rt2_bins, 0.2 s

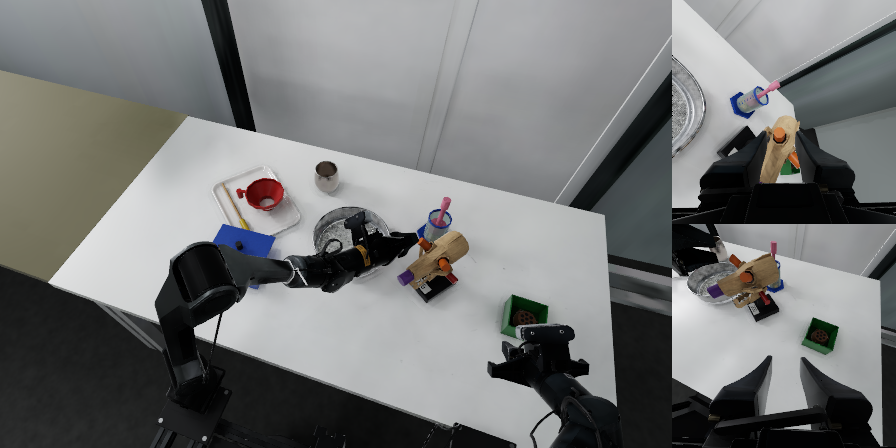R 227 -291 186, 65 24 -72, 35 -94 0, 33. L 394 -38 185, 75 -58 -32, -8 -56 83, 36. Camera -109 -50 928, 55 19 -82, 33 -95 -1

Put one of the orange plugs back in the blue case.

0 128 129 132 130 123 130 169 128 128 128 128 128 128 163
